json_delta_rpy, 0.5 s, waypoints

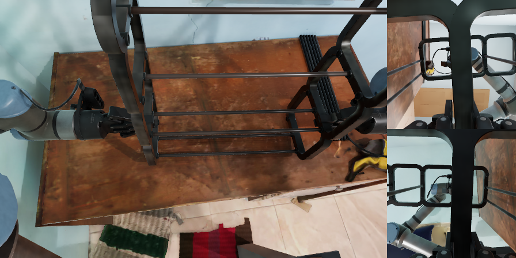R 413 -355 180, 9 100 -2, -5 -2 -100, 20. L 457 99 177, -4 -100 1, 5 1 100, 20. Camera 207 42 728, 37 -9 -93, -12 -99 5

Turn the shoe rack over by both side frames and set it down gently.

{"right": {"position": {"x": 1.9, "y": 2.9, "z": -6.2}, "rotation": {"roll": 0.1, "pitch": -3.2, "yaw": -0.1}, "grip": 0.00}, "left": {"position": {"x": 2.6, "y": 0.8, "z": -4.9}, "rotation": {"roll": -0.2, "pitch": -3.1, "yaw": -0.3}, "grip": 0.00}}
